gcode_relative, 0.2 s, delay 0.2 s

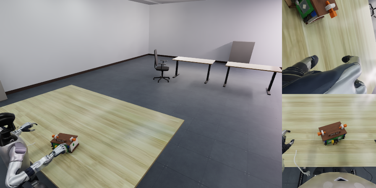R 242 -250 215, 73 29 -62, 68 -20 71, 40, tips -2 70 136, 0 124 134, -12 81 87, -26 81 86, -39 85 77. L 243 244 221, 76 -25 -60, 65 18 74, 40, tips 0 71 135, 0 126 135, 12 82 88, 27 82 88, 40 85 79. Camera -206 -1270 1109, 76 50 -41, 55 -84 0

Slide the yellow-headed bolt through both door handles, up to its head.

T1 G91 G1 X-0.1 Y0.2 Z-0.4 A-0.1 B0.1 C0.1 S44.7
T2 G91 G1 X-0.3 Y-0.3 Z-0.2 A0.0 B0.0 C0.0 S44.5
